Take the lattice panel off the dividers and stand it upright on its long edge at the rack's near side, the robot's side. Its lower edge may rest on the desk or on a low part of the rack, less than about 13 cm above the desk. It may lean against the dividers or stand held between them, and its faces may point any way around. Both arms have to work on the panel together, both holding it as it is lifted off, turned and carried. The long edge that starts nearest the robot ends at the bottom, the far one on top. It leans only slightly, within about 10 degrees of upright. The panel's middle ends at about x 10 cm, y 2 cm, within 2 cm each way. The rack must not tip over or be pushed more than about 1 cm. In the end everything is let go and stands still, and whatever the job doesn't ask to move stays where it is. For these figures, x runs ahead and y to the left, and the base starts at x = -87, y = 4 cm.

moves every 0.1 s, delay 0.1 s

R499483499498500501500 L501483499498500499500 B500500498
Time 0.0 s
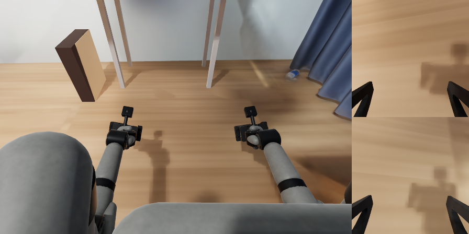C545 R583657384511567573598480504089e574604267 L443658385488566574598520498089e453604268

R497466497497501502500 L501464499497499498500
R496446500498501504500 L503446500497500497500
R497442498496501504500 L501440499496499496500
R497438498496501504500 L502434500495499496500
R496436500496500504500 L504432502496500496495
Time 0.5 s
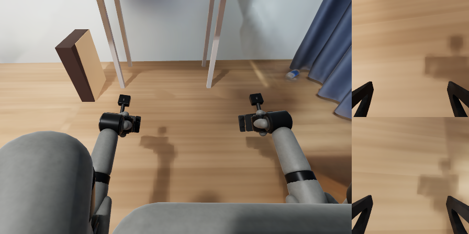C545 R582638382510573567599484502089e577602269 L444640382490573568599515498089e450602269

R495437499496500505493 L505432502496501496493
R494436500496500505493 L503433501496500496495
R494436499496501504494 L505432501496500496500
R492436501499499505500 L506431502497500496500
R499458500499500501500 L502455503
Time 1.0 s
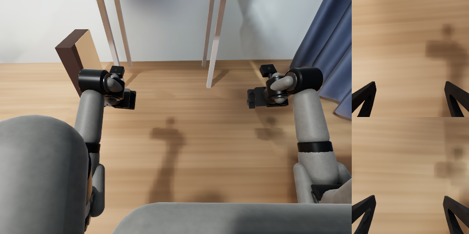C545 R579609381503579561600494503081e580594280 L448610381498580560600506496083e447594280

R505460499501499499500 L495457500501500501495
R500473496497501500500 L499470498499499500495
R497461498501498501500 L500457499501502499500
R497471497500499501500 L501466498498499500500
R498481496497503500500 L498479498498498502500
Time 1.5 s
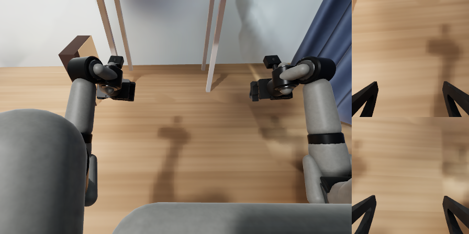C545 R579603381502579562600494504081e583591282 L449604381500580561600504495078e444591282

R498470497500500500495 L500466499501500501500
R497475497499500501495 L503471497498499500500
R497481497497502500500 L502480498
R499469498500500500500 L502467498500501500500
R496473496498501500500 L502472497498500500500
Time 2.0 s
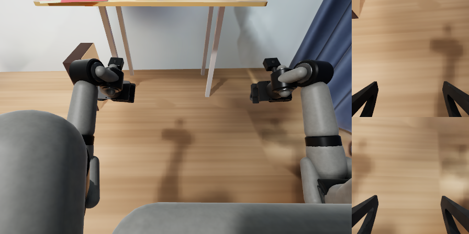C545 R580606380503579561600494502076e582592281 L448606380498580560600505496078e445592282

R497460498502498500500 L502457499502502500495
R498470498500500500500 L501466498499499501495
R496482497497501500500 L501478499
R499471497500500500500 L500468498500500501500
R496475496499500500500 L503472497498499500500
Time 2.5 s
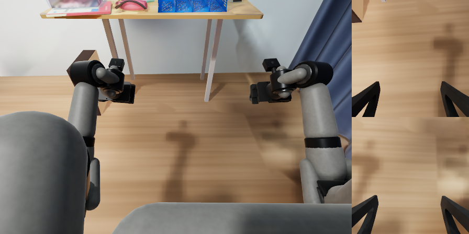C545 R579606379503579561600494502076e582593281 L449607380498580560600505496073e446593281

R495482497498501500500 L502479499
R498470498500500500495 L501467498500500501500
R495474496498500500495 L503472497499500500500
R497460498502498500500 L503457499502502500500
R498469497500500500500 L501466498499499501500
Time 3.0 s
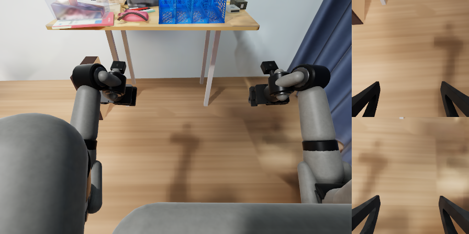C545 R578607378503579561600494503071e581594280 L450607379499580560600505496073e446594280

R497481497497501500500 L501479498
R498471497500500500500 L500469497500500501495
R496474496498501500500 L503473497498500500495
R497460498502498501500 L503457499502502500500
R498470497500500500500 L501467499500500500500
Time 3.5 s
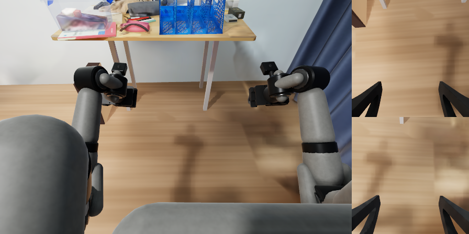C545 R577607377503579561600494503071e580595279 L451608378499580561600505495068e447595279

R498481497497502500500 L501478499498498501500
R499471497500500500495 L500467498500500501500
R495474496497501500495 L503471496498500500500
R496459498502498500500 L502457499502502500500
R498470497500500500500 L501468499500500501500
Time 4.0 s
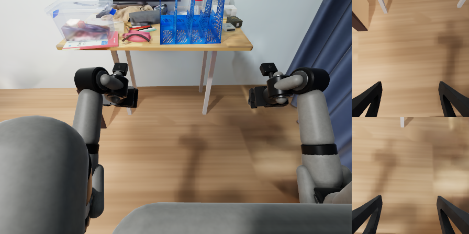C545 R577608377503579562600494503066e580596278 L452608377499579561600505495068e447596279

R497481496496502500500 L501479498497498501500
R499472497499500500500 L500468497500500501495
R496474496499500500500 L504472496497499500495
R496480497498501500500 L502479498
R498469498500500500500 L500468498500500501500
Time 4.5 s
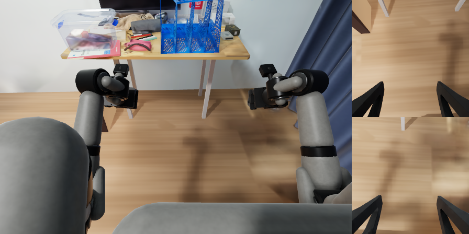C545 R577609376503579561600494503066e580596277 L453609377498579561600505496063e448596278

R496474496498501501500 L503472497498500500500
R496460498502498501495 L503457499502502500500
R498470497500499500495 L501467498500500501500
R498481497497502499500 L501479498497498501500
R499471497500500500500 L500469497500500500500
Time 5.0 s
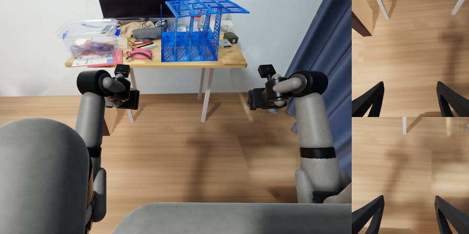C545 R576609375503579562600494503061e579597277 L453609376499579562600505496063e449597277

R494474495497500501500 L504472496498500500500
R496459497502498501500 L503457499503502500495
R499470498500500500500 L500468499500500501495
R498481497497502499500 L502479498497498501500
R499471497500500500500 L502469498500500500500
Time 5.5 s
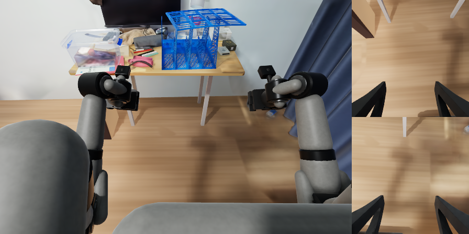C545 R575610374503579562600494503061e579598276 L454610375498578562600506496058e449598276

R495472496497501501500 L504472496497499500500
R497459498503498501495 L503457499502502500500
R499470498500500500495 L500467498500500501500
R498480497496502499500 L501479497496498501500
R498472497499500500500 L500469498500500501500
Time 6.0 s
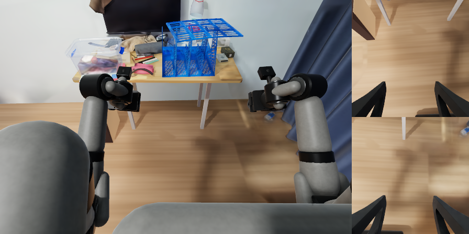C545 R575610374503578562600494503056e578598275 L455610374499578562600505495058e450599275

R496473497499500501500 L504472496497499500500
R496480498498502500500 L503479498
R498470497500500500500 L502468498500501500495
R495472496498500500500 L503472497497500500495
R496460498502498501500 L503457499502502500500
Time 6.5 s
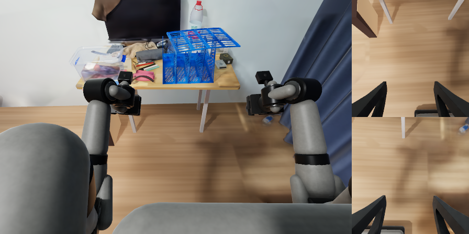C545 R574613373503579561600494503056e577600274 L456614373498579561600505496055e452600274

R499471498500500500500 L501467499500500500500
R498481497497502500500 L501478499497498501500
R499477496498500503495 L501475497497500498500
R495464495500496507495 L505462496500504494500
R497461496504493511495 L502459496504507490500
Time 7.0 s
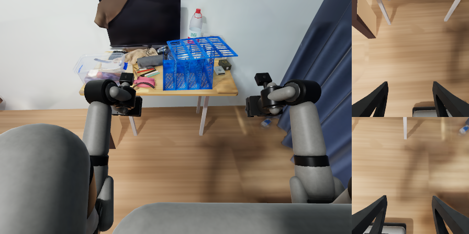C545 R573614372500580560600498504053e578600273 L458614372502580560600501494053e451601274

R502468496506491513500 L498466496506509487500
R501477493506489516500 L502476493506511485493
R503483490505489516500 L502482490505511485493
R504485487505489516495 L504482487505511484494
R504485484506489515495 L503481485506510485500
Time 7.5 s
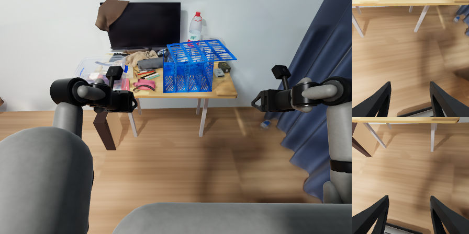C545 R574604369470570565595522521048e590596267 L459604369531570564595478477046e441598267

R505486481506489515495 L505483482506511485500
R505488479505489516500 L506485479506511484500e476490469
R508489476504489516500e526484466 L506485476506511484494e477490466
R509489474504489516500e523483465 L506487473505511485494
R512492471504489515494 L507488470505511485495
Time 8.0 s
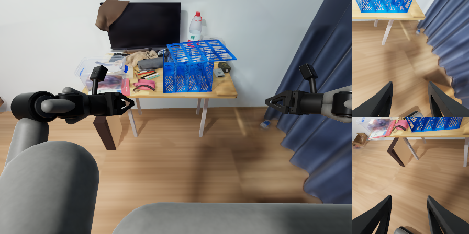C545 R578594360440549563580543542042e602591253 L461596359561549563579456457040e431595254

R510492470505489516494 L508487469505511485500
R511494469504490515495 L509489468505510485500
R511495471503491513500 L508490471504509487500
R508496477502493511500 L507493476503507490500e499496476
R506497481502495509500 L505493481503505492494e498495480
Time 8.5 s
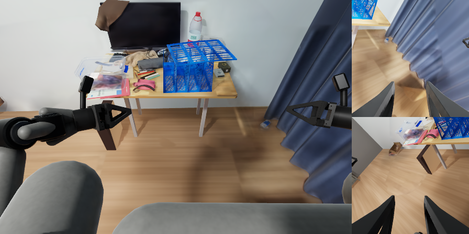C545 R584589346420526555559556558035e606588239 L464591345580526554558443441037e430596239

R505496484502496507500 L505494484502504494494
R505497487502496505500 L504495486502504495500
R503498490501497504500 L504494489502503496500
R502498491501498504500 L503494492502502496500
R502498492501498504500 L503494493502502496500
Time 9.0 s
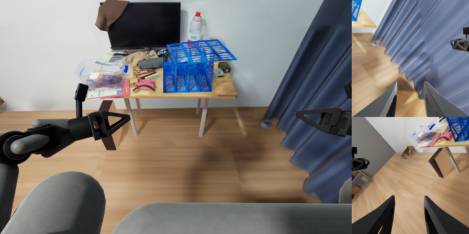C545 R586588340415517550549559563035e606587235 L466590338585517549549441436031e430595232

R503497492501498504500 L502494493502502497500e497494492
R503497492501498503500 L502494492502502497500e496493492
R502497493502498503500 L502495493501503497500
R500499496 L502496496
R500500498 L501496499
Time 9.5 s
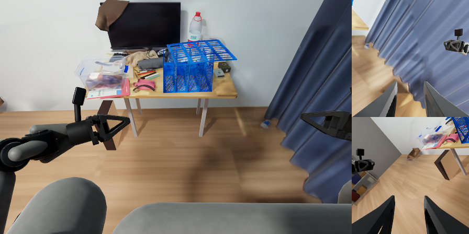C545 R588587337413512548545560566035e606587233 L467588334588512547544439433031e430594229

L501496500
L500496500
L500496501
L500496501
L500497500
L500497500
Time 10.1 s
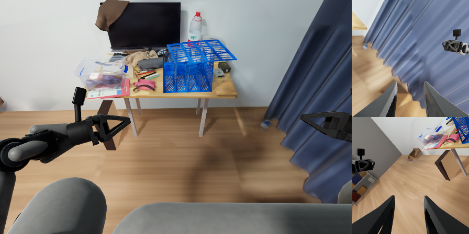C545 R588588336413512548544560566035e606587232 L467588334588511546543439433031e430594229

R500498499 L500497501
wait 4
B505499500
B510498501
B514497502
B518497502
B518496503
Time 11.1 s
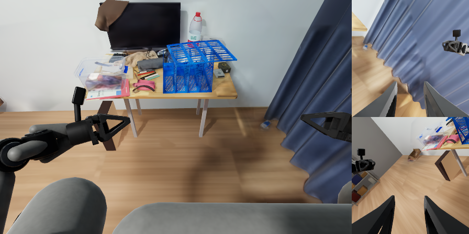C545 R588587336413511548544561566035e606587232 L467588334588511546543439433031e430594229

B519496503
B519496503
B519496502
B519497502
B519497503
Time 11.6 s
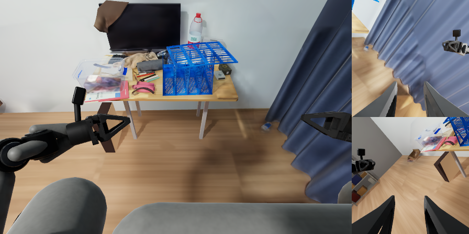C545 R588587336413511548544561566035e606587232 L467588334588511546543439433031e430594229

B519497503
B519496503
B519496503
B519496503
B519496503
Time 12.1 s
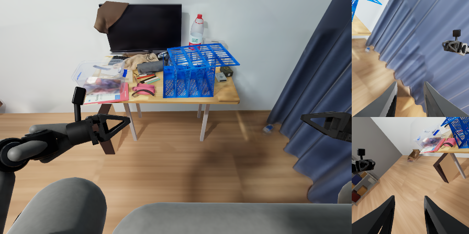C545 R588587336413511548544561566035e606587232 L467588334588511546543439433031e430594229

B519496503
B519496502
B519496502
B519496503
B518497503
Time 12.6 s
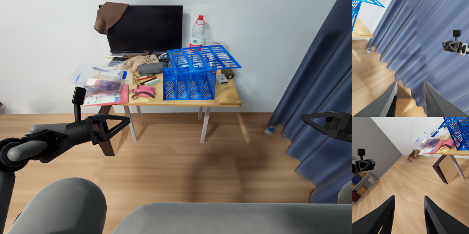C545 R588587336413511548544561566035e606587232 L467588334588511546543439433031e430594229

B519497503
B519497503
B519496503
B519496503
B519496503
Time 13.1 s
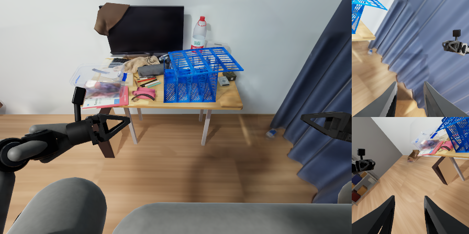C545 R588587336413511548544561566035e606587232 L467588334588511546543439433031e430594229

B519496502
B519496502
B519496503
B518496503
B518496503
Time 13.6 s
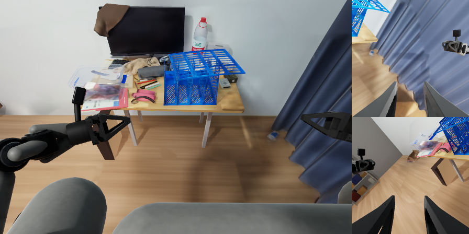C545 R588587336413511548544561566035e606587232 L467588334588511546543439433031e430594229

B518496503
B519497503
B519497503
B519497503
B519496503
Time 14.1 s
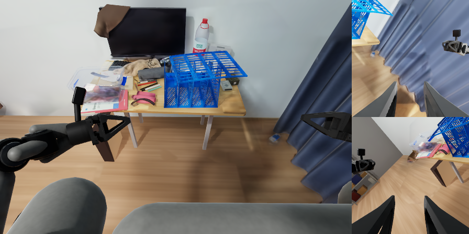C545 R588587336413511548544561566035e606587232 L467588334588511546543439433031e430594229

B519496503
B519496503
B519496502
B519496502
B519496503
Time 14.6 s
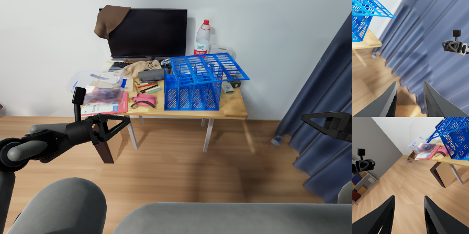C545 R588587336413511548544561566035e606587232 L467588334588511546543439433031e430594229

B519496503
B519496503
B519496503
B519496503
B519497503
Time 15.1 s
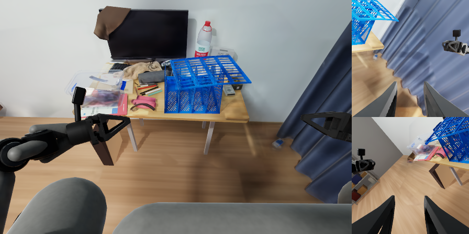C545 R588587336413511548544561566035e606587232 L467588334588511546543439433031e430594229

B518497503
B518497503
B518496502
B519496502
B519496503
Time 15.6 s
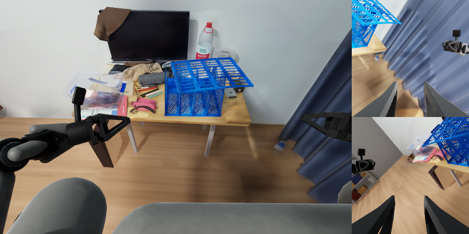C545 R588587336413511548544561566035e606587232 L467588334588511546543439433031e430594229

B519496503
B519496503
B519496503
B519496503
B519496503
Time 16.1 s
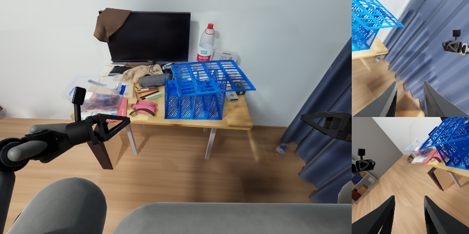C545 R588587336413511548544561566035e606587232 L467588334588511546543439433031e430594229

B519496503
B519496502
B519496502
B519496503
B519497503
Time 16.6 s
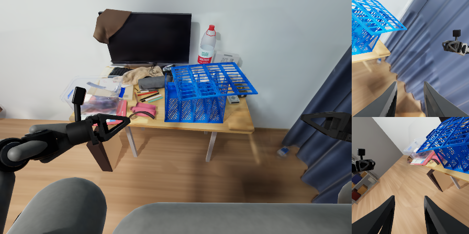C545 R588587336413511548544561566035e606587232 L467588334588511546543439433031e430594229

B519497503
B519497503
B518496503
B518496503
B518496503
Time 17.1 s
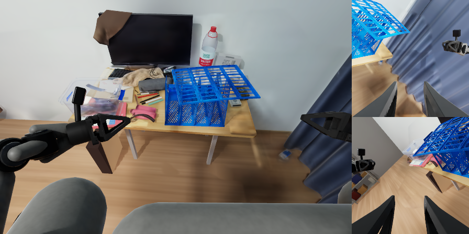C545 R588587336413511548544561566035e606587232 L467588334588511546543439433031e430594229

B519496503
B519496502
B519496502
B519496503
B519496503
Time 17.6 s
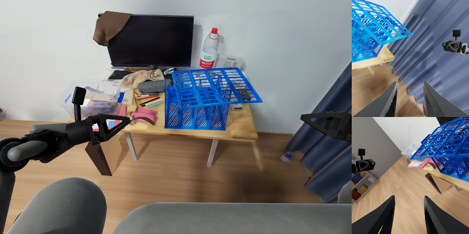C545 R588587336413511548544561566035e606587232 L467588334588511546543439433031e430594229

B519496503
B519496503
B519496503
B519497503
B519497503
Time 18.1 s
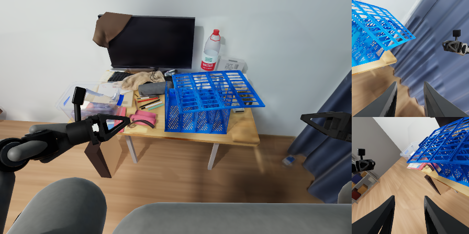C545 R588587336413511548544561566035e606587232 L467588334588511546543439433031e430594229

B519496502
B519496503
B519496503
B519496503
B519496503
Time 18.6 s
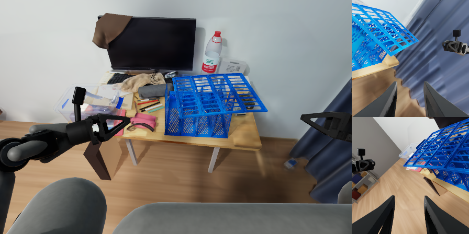C545 R588587336413511548544561566035e606587232 L467588334588511546543439433031e430594229

B518496503
B518496502
B518496502
B519497503
B519497503
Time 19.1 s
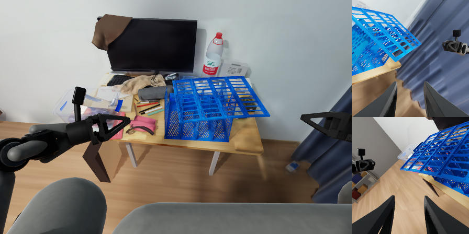C545 R588587336413511548544561566035e606587232 L467588334588511546543439433031e430594229

B519497503
B519496503
B519496503
B519496503
B519496502
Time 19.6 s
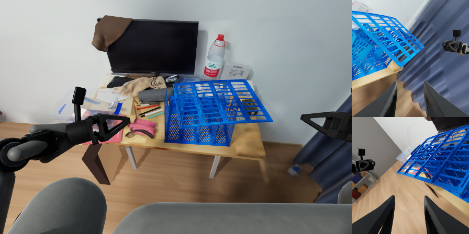C545 R588587336413511548544561566035e606587232 L467588334588511546543439433031e430594229

B519496502
B519496503
B519496503
B519496503
B518496503
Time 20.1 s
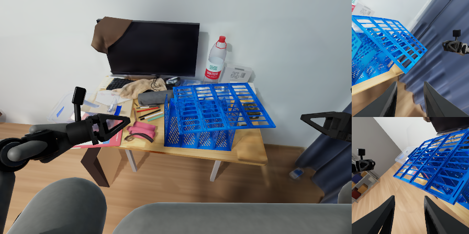C545 R588587336413511548544561566035e606587232 L467588334588511546543439433031e430594229

B518496503
B518496503
B519497503
B519497503
B519497502
